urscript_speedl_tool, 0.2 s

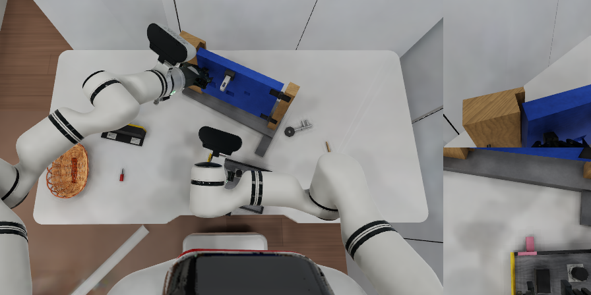R 2 790 138, 7 97 24, 96 0 -28, 37. L -40 656 379, 44 71 55, 78 1 -63, 0. Camera 872, 1 97 25, 100 -1 0

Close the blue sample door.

speedl(in_tool([0.002, -0.004, -0.002, 0.00, 0.01, -0.01]), a=5) # right
rq_move(94) # right
speedl(in_tool([0.012, -0.006, 0.011, -0.05, 0.00, 0.04]), a=5) # left
rq_move(255) # left
